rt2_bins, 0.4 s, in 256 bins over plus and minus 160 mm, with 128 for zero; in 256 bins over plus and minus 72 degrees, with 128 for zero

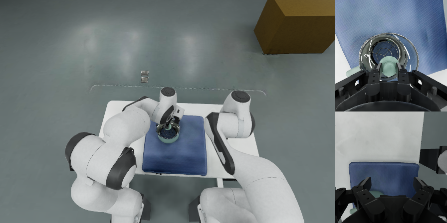R 338 -253 327, 3 -1 -100, -100 1 -3, 85. L 444 26 199, -1 0 -100, -95 32 1, 29. Camera -80 12 1181, 53 2 -84, 3 -100 0

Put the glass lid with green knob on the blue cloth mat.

0 128 128 128 128 128 128 0 54 158 128 127 128 98 255
